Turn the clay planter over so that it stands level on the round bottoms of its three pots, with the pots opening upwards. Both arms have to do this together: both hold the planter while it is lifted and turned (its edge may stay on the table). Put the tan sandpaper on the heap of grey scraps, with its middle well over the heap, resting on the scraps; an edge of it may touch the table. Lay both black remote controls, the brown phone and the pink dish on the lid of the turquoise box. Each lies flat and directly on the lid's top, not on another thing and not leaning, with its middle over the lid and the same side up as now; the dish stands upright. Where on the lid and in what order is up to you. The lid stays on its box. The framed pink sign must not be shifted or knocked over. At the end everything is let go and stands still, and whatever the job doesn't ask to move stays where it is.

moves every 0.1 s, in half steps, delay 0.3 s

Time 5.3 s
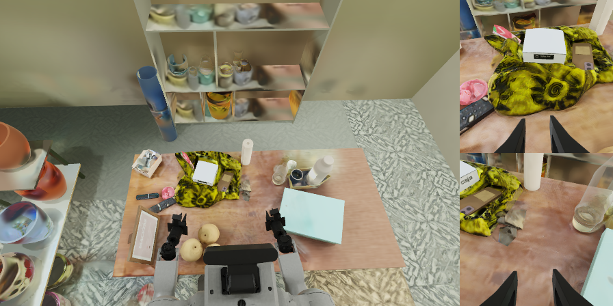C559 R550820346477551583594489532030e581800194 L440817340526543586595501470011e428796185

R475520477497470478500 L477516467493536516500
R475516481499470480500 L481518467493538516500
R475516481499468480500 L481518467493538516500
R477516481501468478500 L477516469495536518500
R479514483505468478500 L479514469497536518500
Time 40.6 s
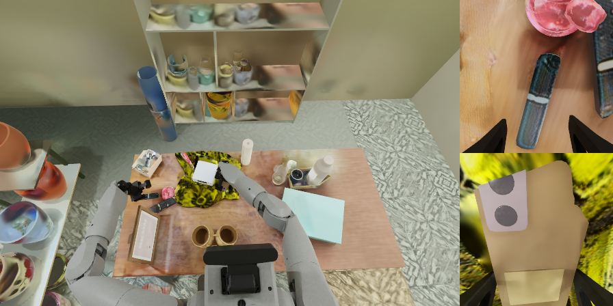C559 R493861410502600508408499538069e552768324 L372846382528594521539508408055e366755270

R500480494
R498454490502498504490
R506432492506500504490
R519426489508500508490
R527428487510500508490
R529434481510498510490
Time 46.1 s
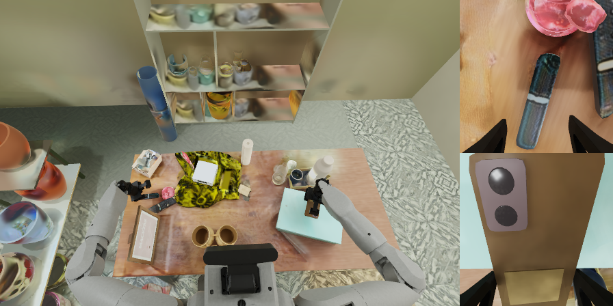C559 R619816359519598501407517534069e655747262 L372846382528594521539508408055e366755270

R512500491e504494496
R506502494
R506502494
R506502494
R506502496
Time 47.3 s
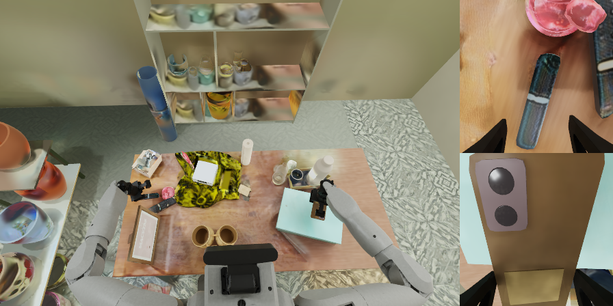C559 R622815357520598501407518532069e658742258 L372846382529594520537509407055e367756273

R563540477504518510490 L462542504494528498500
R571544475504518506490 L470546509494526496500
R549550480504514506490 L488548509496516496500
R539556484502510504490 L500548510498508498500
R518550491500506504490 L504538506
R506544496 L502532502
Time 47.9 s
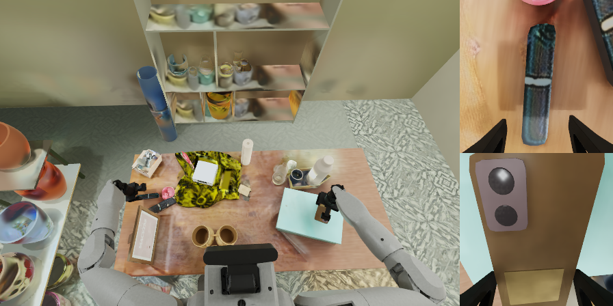C559 R635824353511599503411509544069e660738254 L364856383535593510518504402055e375760281

R498530500e496508506 L502522500
R494522502e498502506 L502514502
R500506510 L500508502
R498504510 L496506500
R498506502502500500520 L496504500500500500460
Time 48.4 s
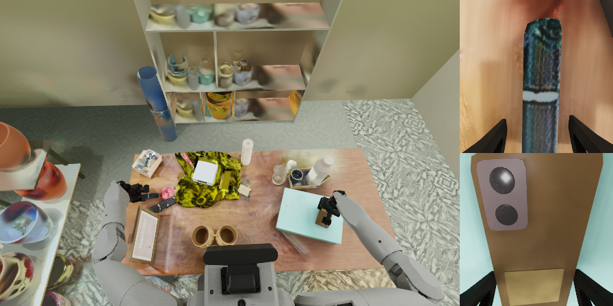C559 R636833351510599501411509546069e660739254 L367863383536593509516503401055e381764287

R500504502502500500520 L496502500500500500460
R498504502502500502516 L496500500500500502475
L498500498500500502485
L500500500500500500486
L500502500500500500486
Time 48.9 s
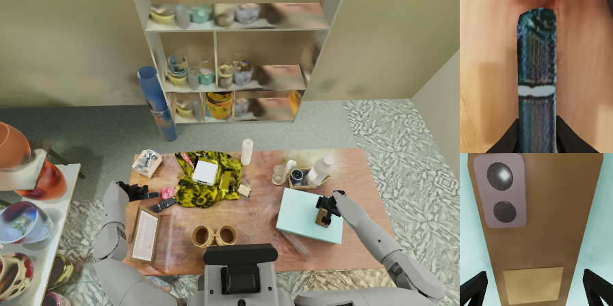C559 R636833352509600503411507546087e660739254 L365863383535593509516503401031e382764288

hold
R500484500 L494488498
R500466500 L492478496
R512446505494504500500 L494454498498502500490
R526432511490508502500 L480434493494502500490
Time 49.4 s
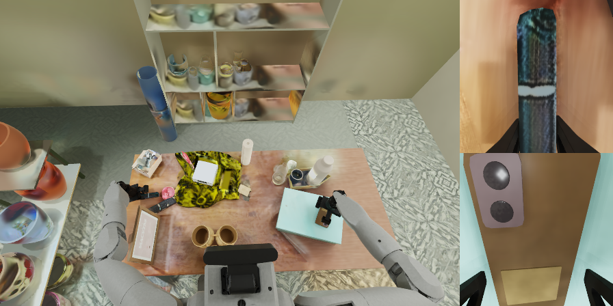C559 R636833352509600503411507546088e660737254 L366863383535593509516504401031e380762287

R539444522490514506500 L476420499490504502490
R553462522488520507500 L480414509488506503490
R543482514492516506500 L491434514492506504490
R536486512494514508500 L497436514488508503490
R540484508492518510500 L502432508480510503490
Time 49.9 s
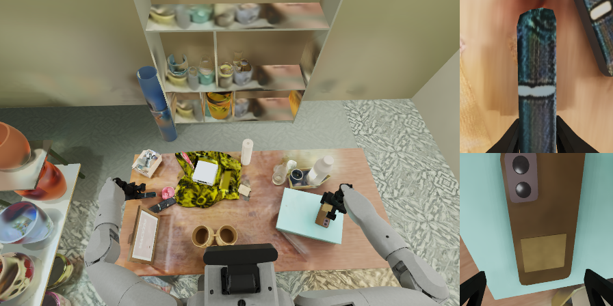C559 R644821353506600493416509554088e661735256 L362850381534594500513495401031e376758286

R542486508494516506500 L504448510484508503490
R540482510498516506500 L505470518
R534480506498516508500 L504488510
R540480504498516506500e504482506
R528486503498510504500e504482504
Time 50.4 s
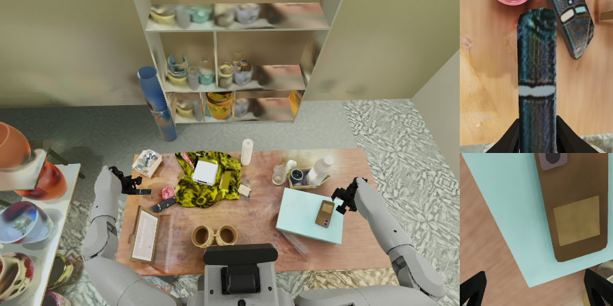C559 R653818355497599486425507566088e661735258 L361836384531595489507486401031e376752291

R522480507502508502500
R520478509504506502500
R518486503500506504500
R520490501500506502500
R516490503500506502500
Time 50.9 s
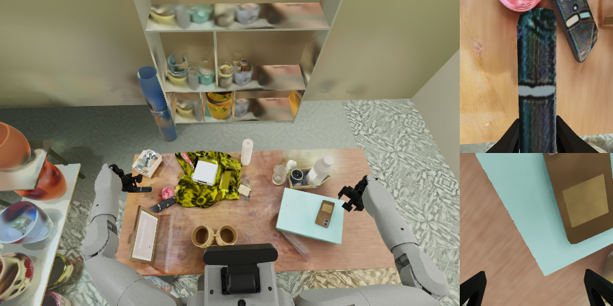C559 R660815355493599485430506572088e661733259 L361836384531594489507486401031e376752291

R512490503500506502500
R514490503500506502500
R512490503
R508492502
R502494502
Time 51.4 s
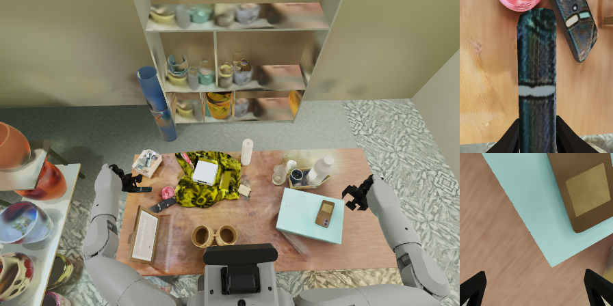C559 R663814355491598485434506575088e661732259 L362836384531594488507486401031e376752291

R500496502
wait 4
L506502502e502500502
L520502511502502498490e506502506
L541506524504502496490e512504511
L564508537506502494490e517506517
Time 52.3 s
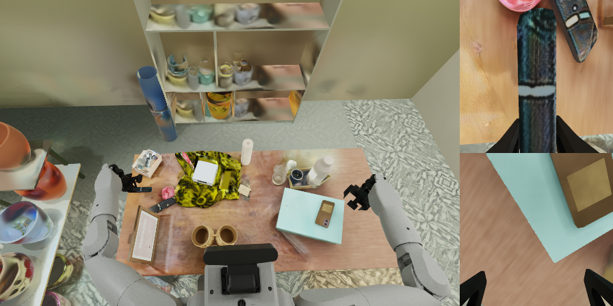C559 R664813355491598485434505575088e661732259 L362836384531594488507485401031e376752292

L596508550508502492490e525510523
L621504561508504490490e531510529
L639504566511504488490e537510534
L653500571511504488490e540508538
L669498568511504486490e544510538
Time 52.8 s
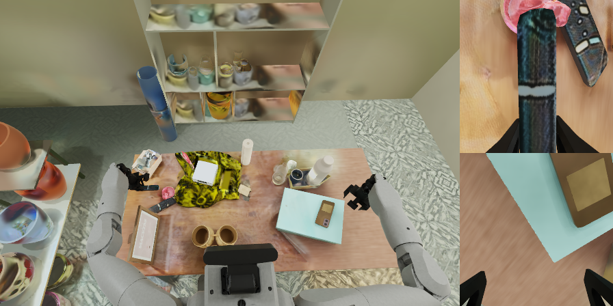C559 R664813355491598485434505575088e661732259 L377839390535593491507488401031e380754295

L685492566511504486490e548508540
L699490561511504486490e552508542
L708484555511504486490e558506545
L718480546509506486490e562504545
L723476534507506486490e566502547
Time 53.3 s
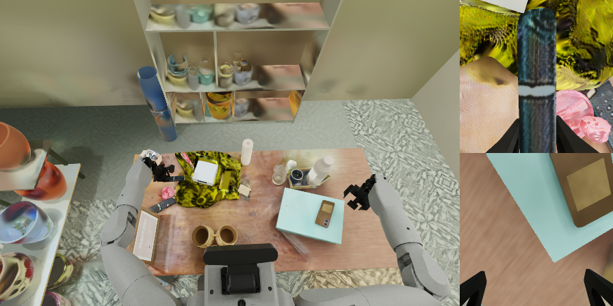C559 R664813355491598485434505575088e661732259 L417840405545589498505495400031e391756304

L727472524507506486490e568500545
L730468512507506486490e570498543
L726466500505506488490e572494543
L723464484502508490490e574492541
L715464472502508492490e574492537
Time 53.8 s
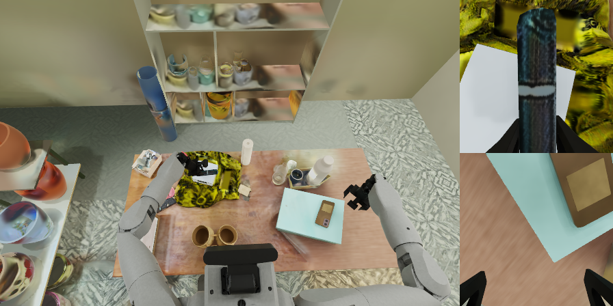C559 R664813355491598485434505575088e661732259 L476836412555583501502500400031e408757315

L708464461502508494490e573490535
L696466449502508496490e573486533
L685466440502508498490e571484529
L671468432500508498490e569484527
L655472427500508500490e569484523
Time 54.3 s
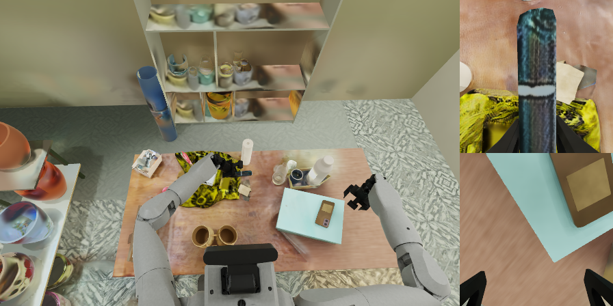C559 R664813355491598485434505575088e661732259 L525830402559581498498499400031e425755323

L640474424502510502490e565484521
L626478424502510502490e561484519
L611482425500508504490e559482515
L595484428502506504490e554484512
L581486436502506504490e548484510
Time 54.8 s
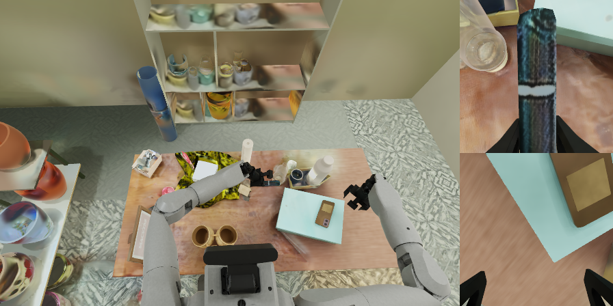C559 R664813355491598485434505575088e661732259 L556826386557582494492498400031e439752328

L569488439502508504490e542486508
L554490450502506504490e536488508
L542492462502504504490e528490505
L531494469e520492503
L519496487e512494503
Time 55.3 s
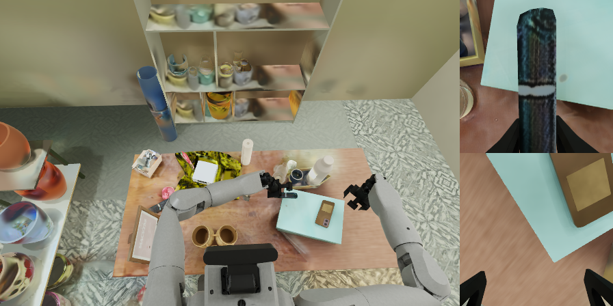C559 R664813355491598485434505575088e661732259 L575825369553584491487497401031e450749330

L506496498e504496502
L502496504
L502496504
L500498504
L500498504
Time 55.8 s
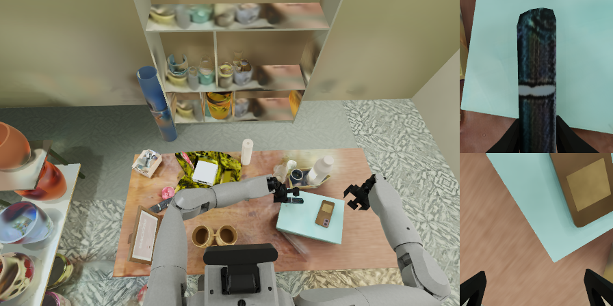C559 R664813355491598485434505575088e661732259 L580824364552585490486497401031e455748331

L500498506
L500498504
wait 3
L519506515502490508490
L541512528503478514490
L553522532505472514490e577540475
L568520509500478510490e586546468
L550546492496486508490
L526562493498490508490
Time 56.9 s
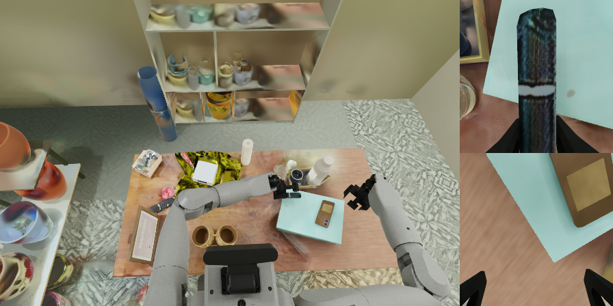C559 R664813355491598485434505575088e661732259 L584825374545589502503501400031e462751329

L516544495
L502536502
L500522504e509524484
L502514502e507524484
L504512494
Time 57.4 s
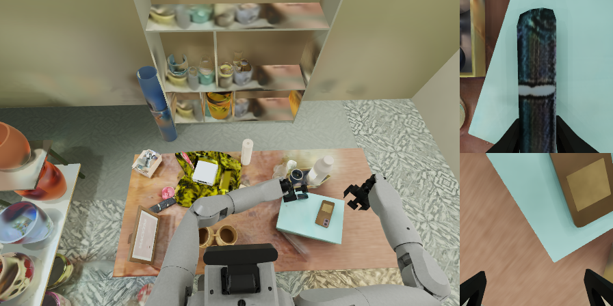C559 R664813355491598485434505575088e661732259 L590836371541591502508499400031e473757324

L503514488
L502508492498502500521
L504502494498502498521
L504502492498500498516
L502502494
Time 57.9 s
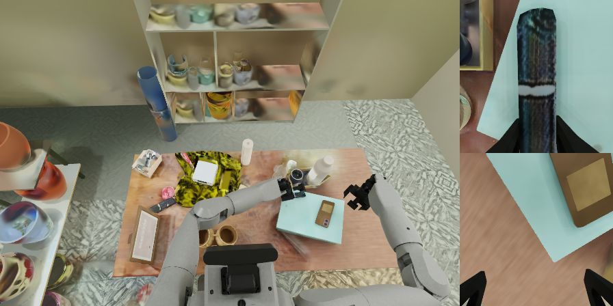C559 R664813355491598485434505575088e661732259 L589838374541591505510501400034e474760322

L500502496
L502502496
hold
L500484498
L500466498
L494438498504506498522
L484420501508512496522
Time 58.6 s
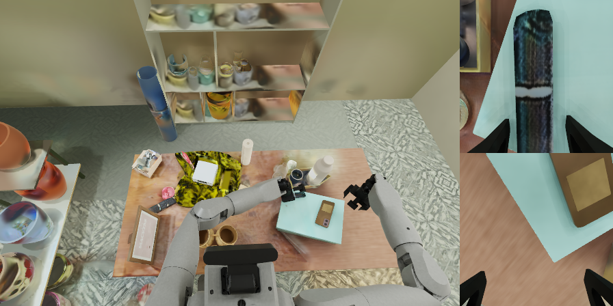C559 R664813355491598485434505575088e661732259 L589837372541591503509500400050e472759323

L464422506514520495512
L443438511518524493500
L456470510512516495500e439486513
L476494509e474502501
L492510504
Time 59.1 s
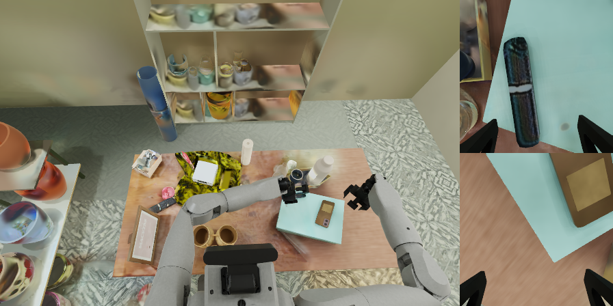C559 R664813355491598485434505575088e661732259 L587821370546589505495508400072e465755327

L507504486
L506498490
hold
hold
hold
